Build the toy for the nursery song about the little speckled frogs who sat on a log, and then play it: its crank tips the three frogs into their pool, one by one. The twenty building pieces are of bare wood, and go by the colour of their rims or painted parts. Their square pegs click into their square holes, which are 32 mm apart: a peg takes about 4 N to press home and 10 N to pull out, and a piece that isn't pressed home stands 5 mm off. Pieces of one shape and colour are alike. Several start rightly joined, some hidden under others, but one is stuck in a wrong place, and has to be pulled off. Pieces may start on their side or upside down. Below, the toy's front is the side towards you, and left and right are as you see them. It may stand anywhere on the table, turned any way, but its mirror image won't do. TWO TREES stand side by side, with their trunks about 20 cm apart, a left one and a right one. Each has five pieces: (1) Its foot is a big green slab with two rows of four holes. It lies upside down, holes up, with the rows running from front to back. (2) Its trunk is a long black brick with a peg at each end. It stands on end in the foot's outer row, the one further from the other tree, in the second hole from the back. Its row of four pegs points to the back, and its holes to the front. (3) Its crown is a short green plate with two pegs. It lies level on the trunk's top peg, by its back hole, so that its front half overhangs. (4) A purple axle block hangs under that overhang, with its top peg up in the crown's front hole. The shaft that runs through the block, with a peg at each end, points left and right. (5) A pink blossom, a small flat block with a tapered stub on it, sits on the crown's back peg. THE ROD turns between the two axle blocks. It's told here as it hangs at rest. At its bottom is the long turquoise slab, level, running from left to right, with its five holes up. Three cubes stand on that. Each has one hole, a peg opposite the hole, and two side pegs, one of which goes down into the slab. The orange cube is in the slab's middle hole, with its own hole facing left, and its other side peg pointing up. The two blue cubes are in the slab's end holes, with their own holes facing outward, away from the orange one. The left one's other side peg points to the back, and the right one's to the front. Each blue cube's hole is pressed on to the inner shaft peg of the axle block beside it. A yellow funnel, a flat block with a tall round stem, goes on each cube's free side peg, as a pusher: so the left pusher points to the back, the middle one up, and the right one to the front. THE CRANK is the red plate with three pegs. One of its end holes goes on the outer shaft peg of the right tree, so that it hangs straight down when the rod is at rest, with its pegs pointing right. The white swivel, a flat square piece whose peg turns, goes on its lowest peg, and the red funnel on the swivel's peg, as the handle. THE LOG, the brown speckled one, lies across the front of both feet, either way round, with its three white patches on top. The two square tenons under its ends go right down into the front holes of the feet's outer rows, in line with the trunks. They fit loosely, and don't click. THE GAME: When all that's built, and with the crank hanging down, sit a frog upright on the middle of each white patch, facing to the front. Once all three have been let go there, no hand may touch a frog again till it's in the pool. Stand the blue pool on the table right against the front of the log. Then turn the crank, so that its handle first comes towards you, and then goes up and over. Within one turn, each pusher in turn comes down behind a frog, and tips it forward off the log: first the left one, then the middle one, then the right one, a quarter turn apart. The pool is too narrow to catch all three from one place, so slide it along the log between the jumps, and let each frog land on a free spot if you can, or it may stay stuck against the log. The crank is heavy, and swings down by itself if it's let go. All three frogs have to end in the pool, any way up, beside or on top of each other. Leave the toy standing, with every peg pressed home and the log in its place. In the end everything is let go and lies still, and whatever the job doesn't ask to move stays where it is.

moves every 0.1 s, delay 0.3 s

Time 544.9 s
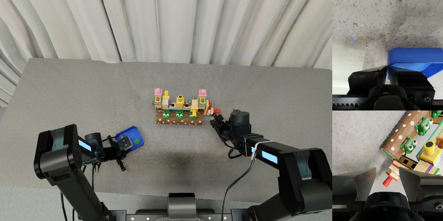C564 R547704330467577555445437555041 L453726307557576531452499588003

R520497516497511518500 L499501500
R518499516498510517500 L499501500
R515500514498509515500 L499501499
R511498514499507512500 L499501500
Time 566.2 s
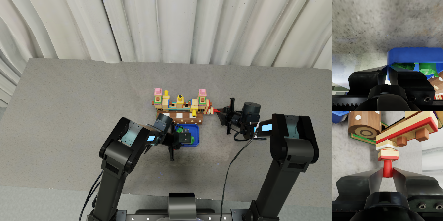C564 R555713351452561563502429571018 L514726312562578499504499600004

R501497503 L505496497498501496500
R501496504 L504496497498501496500
R501496504 L505496497498501496500
R501497504 L505495497498502496500
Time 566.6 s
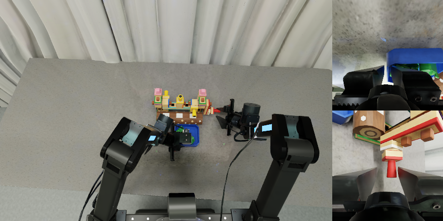C564 R555714350452563561502431572037 L515727312562579499504498600013

R501497504 L505495497498502496500
R503494502 L503493496498502496500
R505492500 L501491496498502497500
R507489496 L497486497498501497500
R508486494 L496482498499501496500
R508485491 L493480498499502496500
R509484490 L493478497499502496500
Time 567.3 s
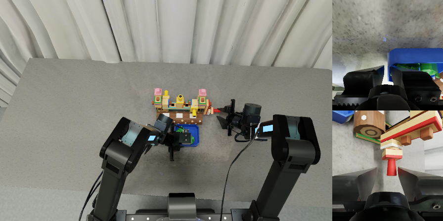C564 R556713349452563562502431572037 L514726312562579498504499600013

R509484490 L492479497498502497500
R508485490 L492480496498501497500
R510484485500495495500 L483479494497495498500
R513483480499491490500 L476477493496489498500
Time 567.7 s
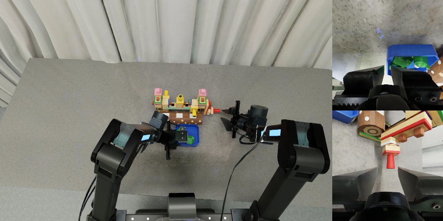C564 R560709345453563562502431572037 L510720313562578499503498600013

R510487486500493492500 L483483496497490498500
R509490485499491490500 L481485497496488499500
R511488481499489486500 L476483495496484500500
R511490486500492489500 L482486497497487499500
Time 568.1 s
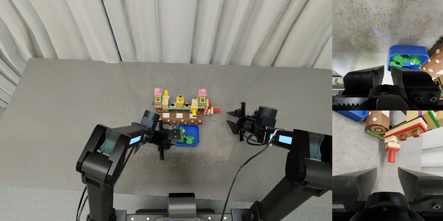C564 R564704339453566558493431573037 L502714311561579503495500600013

R512491486499492488513 L483487497497486499536
R513489483498489486513 L478486495496483499536
R515486481499487482507 L472483496496480500523
R515488479499487482500 L472484496496479500506
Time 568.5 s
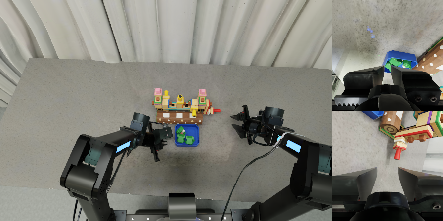C564 R567701332456574552476435572040 L493710310558581511477503597019

R514489479498487482500 L474485495495479501500
R515488480498487482500 L474485495495479501500
R515488480498486482500 L475486495495479500500
R516488480498486482500 L475487494495479500500
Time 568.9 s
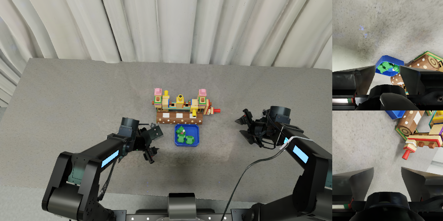C564 R572697324464583543453444568049 L482705308551583522454505588049

R516488480498487482500 L475487494496479500500
R516487480499487482500 L475487494496478501500
R516487480499487482500 L475487495496478501500
R516487478498487482500 L474487495496478501500
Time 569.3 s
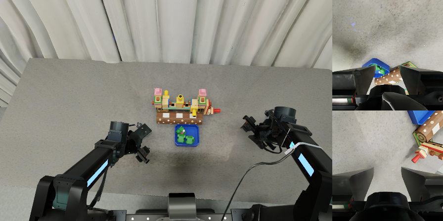C564 R577693315476591535431459559049 L471700306540586530431507572049

R517487477498487482500 L474487495496479500500
R518487476498487482500 L474487494496479500500
R517487478498489484500 L474487494496479500500
R516488479499490486500 L474486495496479501500
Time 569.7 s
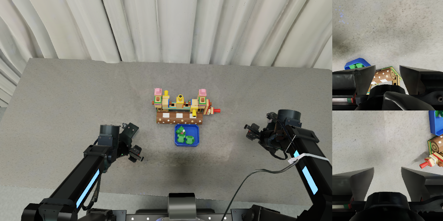C564 R582689307492595530414478546049 L460696304527589536413506550049

R512490485500493490500 L473486495496479501500
R508492491500496494500 L472486495497478501500
R504495498501498497500 L471486494497478501500
R503496501 L470485495497479501500
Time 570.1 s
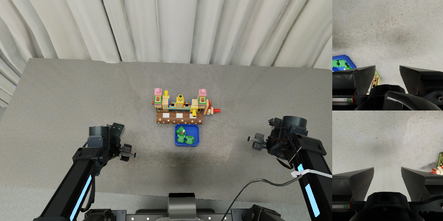C564 R588685298505596527406496533049 L449692301514592536403505524049

R502496503 L470486495498480501500
R502496503 L474487495498483501500
R502496503 L479488496499486500500
R502497503 L484490498500490500500
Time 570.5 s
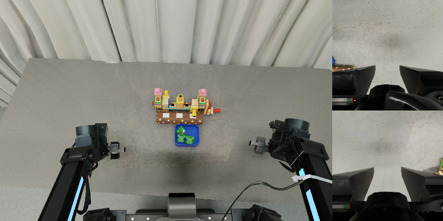C564 R589685295508596526405500530049 L437688299500594534400501496049

R502497504 L487491499500492499500
R502496504 L490492500500494499500
R502496504 L492493500501495499500
R502496504 L494494500501496499500
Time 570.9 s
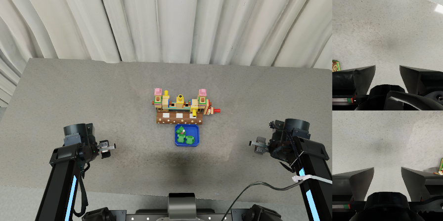C564 R589685295508596526405500530049 L429685297492595530402498479049

R502496504 L496494501501497499500
R502496504 L496494502501497499500
R501496504 L496494502502497499500
R501497504 L495494501502497500500
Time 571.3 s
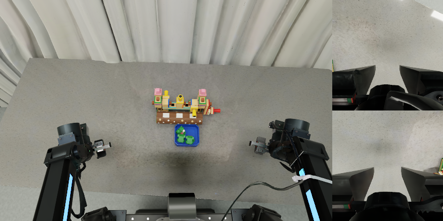C564 R589685295508596526405500530049 L425683296490595528404497473049

R501498502 L497494502
R500499502 L499495503
R500499502 L501496503
R500499502 L502496503
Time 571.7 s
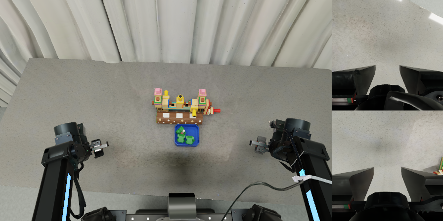C564 R589684296508596527405500530049 L423683295488595527405496470049

L502496503
L502496503
L502496503
L502496503
L502496503
L502497503
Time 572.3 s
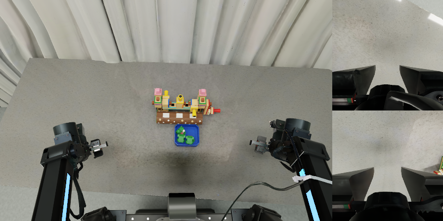C564 R590684296509596528405500530049 L422682295487595527405496469049

L502499502
hold
hold
hold
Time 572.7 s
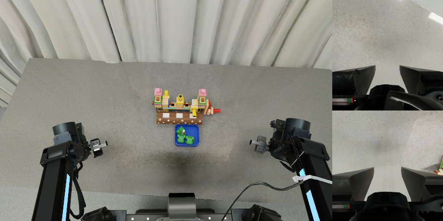C564 R590684296509596528405500531049 L422682296487595528405497469049

hold
hold
hold
hold
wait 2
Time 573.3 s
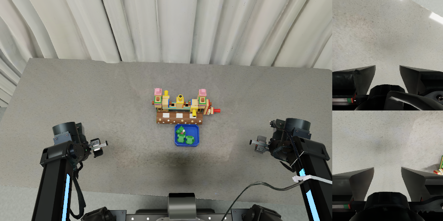C564 R589684296509596528405500530049 L422682296488595529405497469049

hold
hold
hold
hold
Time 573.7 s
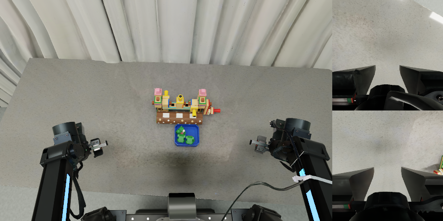C564 R589684296509596528405500530049 L423682296488595529405497469049

done
